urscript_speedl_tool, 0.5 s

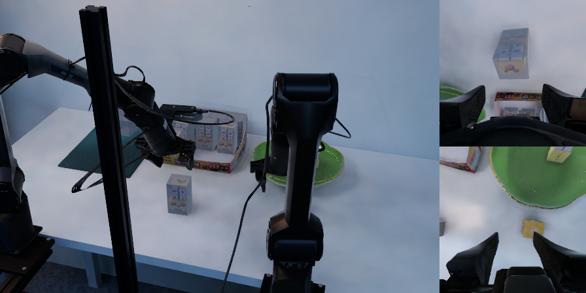R 141 726 1019, 1 96 28, 100 -1 0, 65. L -104 668 1031, 26 89 37, -92 12 36, 71. Camera 803, 0 52 86, 100 0 0

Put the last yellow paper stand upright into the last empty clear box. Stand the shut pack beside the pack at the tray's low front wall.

speedl(in_tool([-0.010, 0.042, -0.005, -0.04, -0.08, 0.14]), a=5) # right
rq_move(87) # right
speedl(in_tool([0.013, -0.023, -0.001, -0.13, 0.08, -0.15]), a=5) # left
rq_move(71) # left
